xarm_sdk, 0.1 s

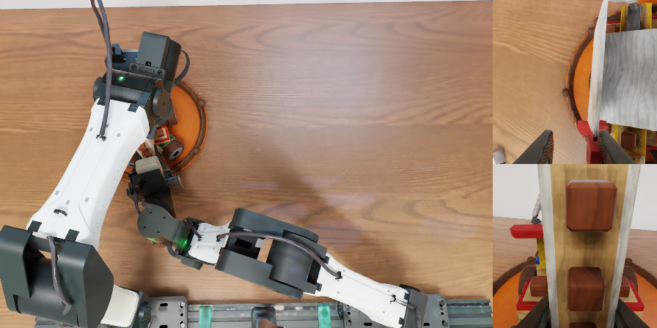R 320 235 95, 97 26 0, 26 -97 2, 34. L 365 264 206, 36 52 -78, 31 -85 -42, 28. Camera 23 33 887, 32 0 -95, -1 -100 0
right.set_servo_cartesian([320.3, 235.1, 95.1, 87.8, -89.1, 107.3])
right.set_gripper_position(317)
left.set_servo_cartesian([364.7, 264.1, 206.4, -151.4, -28.0, 5.6])
left.set_gripper_position(263)

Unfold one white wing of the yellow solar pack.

right.set_gripper_position(309)
left.set_servo_cartesian([354.9, 282.8, 200.2, -169.0, -26.4, 10.0])
left.set_gripper_position(254)
